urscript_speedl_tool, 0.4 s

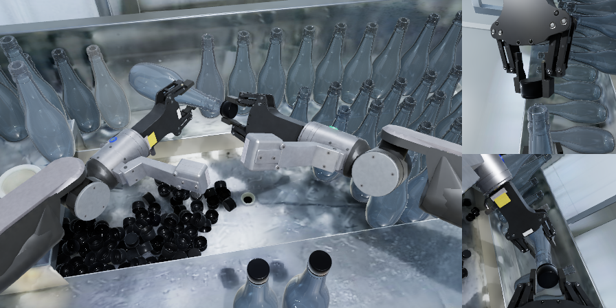R 2 441 462, -77 17 61, 22 -84 50, 29. L -77 463 524, 55 2 83, 10 99 -9, 37. Camera 746, 0 77 64, 100 0 0

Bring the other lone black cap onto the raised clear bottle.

speedl(in_tool([-0.007, -0.010, 0.057, 0.03, -0.02, -0.01]), a=5) # right
rq_move(178) # right
speedl(in_tool([0.000, 0.001, 0.000, 0.00, 0.00, 0.00]), a=5) # left
rq_move(255) # left
